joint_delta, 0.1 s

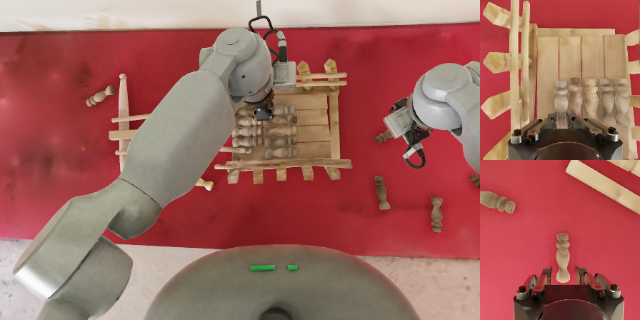R joints -18 59 -45 55 -36 0 -57, 474 -275 20, 3 -6 -100, 87 50 0, 36. L joints 21 -86 18 -43 40 28 66, 508 17 62, 0 -13 -99, -100 -4 1, 14. Camera 301 -5 903, 11 11 -99, 1 -99 -11

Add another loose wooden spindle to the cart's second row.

R497507499492499499504501 L499495500510499494494486
